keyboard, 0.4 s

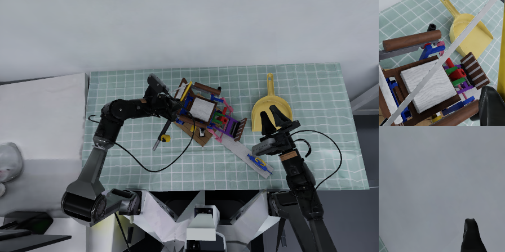R 204 713 264, -33 -4 94, 49 -86 13, 37. L -78 731 310, 74 59 33, 58 -31 -75, 7. Camera 1062, -6 95 30, 100 6 0

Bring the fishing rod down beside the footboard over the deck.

R> a32 f3 s1 i4 q8 l10 L> d41 r1 s38 k2 e7 l3 x7
